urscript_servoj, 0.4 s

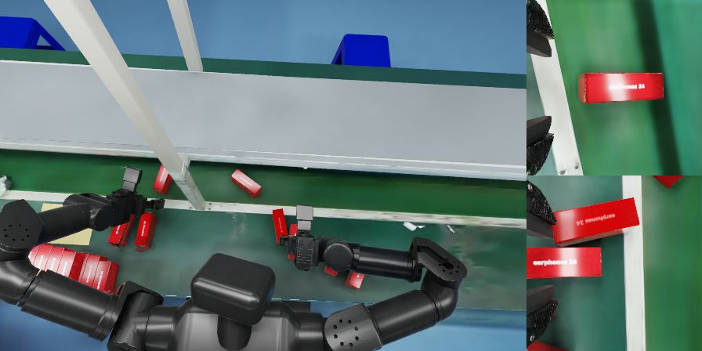R joints -81 -70 106 -150 -134 1 -79, 277 -168 107, 30 -1 -95, -2 -100 0, 52. L joints 26 127 -12 -121 119 6 11, 406 376 82, 42 -9 -90, -21 -98 0, 64. Camera 71 -46 1277, 35 1 -94, 5 -100 1
servoj([-1.4224, -1.2158, 1.8506, -2.6261, -2.3394, 0.0226, -1.3779]) # right
rq_move(95) # right
servoj([0.4614, 2.2209, -0.2156, -2.1156, 2.0763, 0.1014, 0.1966]) # left
rq_move(58) # left

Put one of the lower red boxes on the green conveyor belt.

servoj([-1.1660, -1.2018, 2.0548, -2.6575, -1.7173, -0.1757, -1.3936]) # right
rq_move(100) # right
rq_move(56) # left
